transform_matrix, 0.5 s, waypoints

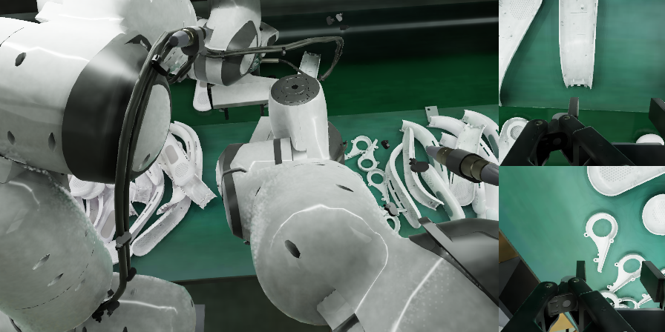R 281 -80 100, -4 -14 -99, 93 -37 2, 59. L 467 53 126, -4 -2 -100, -12 99 -2, 73. Camera -96 11 939, 47 3 -88, 2 -100 -2
right matrix: 0.368 0.929 -0.036 0.281 0.919 -0.369 -0.139 -0.080 -0.143 0.018 -0.990 0.100; gripper: 0.059
left matrix: -0.992 -0.119 -0.045 0.467 -0.118 0.993 -0.024 0.053 0.047 -0.019 -0.999 0.126; gripper: 0.073

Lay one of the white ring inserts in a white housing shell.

right matrix: 0.549 0.831 -0.083 0.286 0.821 -0.556 -0.132 -0.073 -0.155 0.005 -0.988 0.084; gripper: 0.060
left matrix: -0.987 -0.128 -0.101 0.470 -0.128 0.992 -0.012 0.040 0.102 0.001 -0.995 0.120; gripper: 0.074
